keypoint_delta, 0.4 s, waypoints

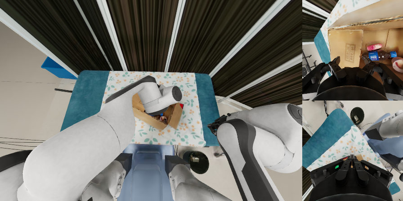R 343 550 60, -7 100 4, -69 -2 -72, 1. L -28 654 250, -44 87 22, 77 49 -40, 85. Camera 842, 1 93 36, 100 -1 0

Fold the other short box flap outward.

R500500500497500497503500503 L483528508497498503504502499
